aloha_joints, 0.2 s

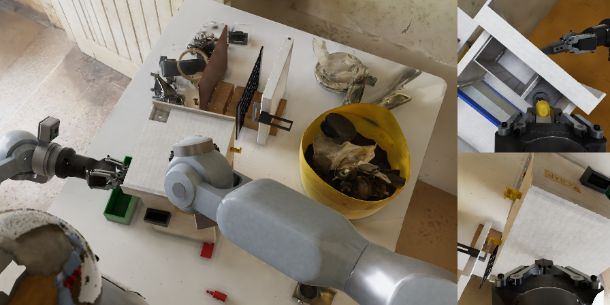R joints -113 -55 104 126 -25 27 -50, 410 52 273, 46 38 -80, -64 77 0, 0. L joints -95 25 146 -113 -79 20 55, 327 123 198, 23 -97 0, -76 -19 62, 23. Camera 43 -229 1156, 40 22 -89, 47 -88 0
[-1.658, 0.443, 2.554, -1.970, -1.385, 0.346, 0.964, 0.23, -1.976, -0.954, 1.814, 2.190, -0.445, 0.470, -0.877, 0.00]

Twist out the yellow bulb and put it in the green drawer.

[-1.590, 0.426, 2.484, -1.945, -1.389, 0.338, 1.014, 0.00, -1.982, -0.957, 1.803, 2.193, -0.438, 0.478, -0.881, 0.00]
